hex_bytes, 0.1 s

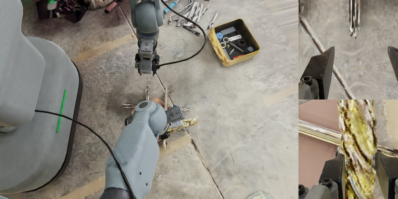R 63 889 155, 21 98 5, 31 -1 -95, 26. L -9 846 384, -2 98 -21, -100 0 6, 49. Camera 979, 0 95 31, 100 0 0

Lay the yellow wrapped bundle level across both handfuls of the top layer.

7CB7618207E87E9893FFF7928047D8800800800815
